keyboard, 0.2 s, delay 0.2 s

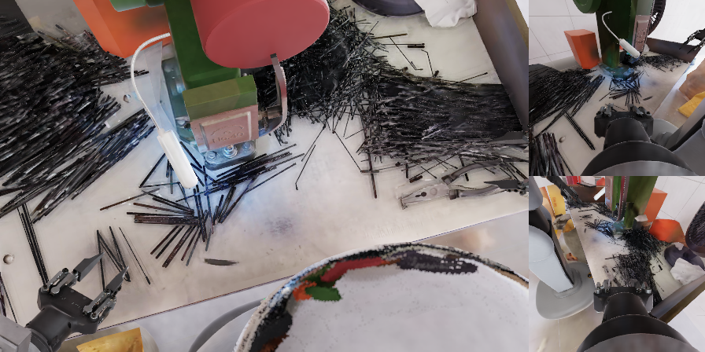R 345 838 252, -58 79 19, 18 -11 98, 61. L -227 865 101, 35 66 67, 88 0 -47, 42. Camera 943, 0 96 27, 100 0 0

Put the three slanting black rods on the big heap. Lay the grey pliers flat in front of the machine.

R> d2 f2 s4 k1 q3 l3 x1 L> d8 f3 s2 e2 x1
